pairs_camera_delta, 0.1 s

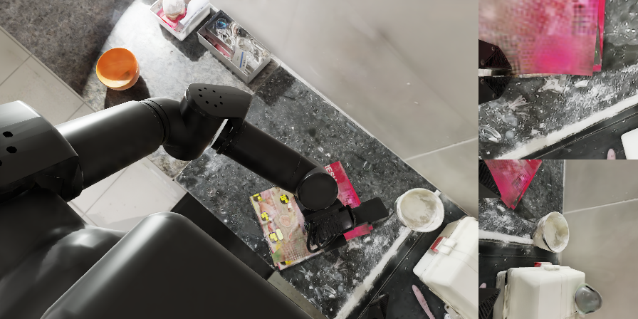R 377 323 712, 45 -59 67, 82 56 -6, 103. L 240 232 855, 23 43 87, 30 82 -49, 8. Camera 903, 0 -17 -99

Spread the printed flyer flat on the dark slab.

R: position x=+0 y=+0 z=+0 rotation rx=+0.0 ry=+0.1 rz=+0.0 | L: position x=+1 y=+2 z=-2 rotation rx=-0.3 ry=+0.3 rz=-0.1 grip=-8
